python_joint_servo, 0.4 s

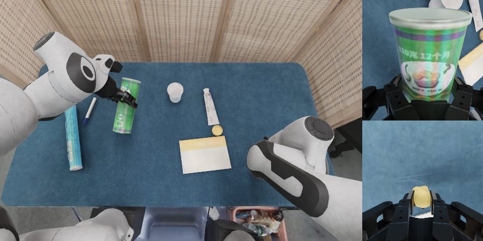R joints 2 -10 -8 -164 0 149 39, 339 -282 101, -7 4 -100, -100 0 7, 23. L joints 14 -3 -5 -140 -31 128 -1, 452 253 185, -2 -41 -91, -23 -89 40, 65. Camera 170 14 861, 34 4 -94, 15 -99 2
right.servo_j([0.037, -0.179, -0.142, -2.854, 0.002, 2.602, 0.676])
right.gripper.move(0.023)
left.servo_j([0.248, -0.051, -0.079, -2.452, -0.533, 2.236, -0.019])
left.gripper.move(0.065)

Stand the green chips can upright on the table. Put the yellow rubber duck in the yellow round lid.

right.servo_j([0.122, -0.061, -0.047, -2.739, 0.042, 2.628, 0.822])
right.gripper.move(0.000)
left.servo_j([0.225, -0.164, -0.033, -2.603, -0.821, 2.197, 0.536])
left.gripper.move(0.025)
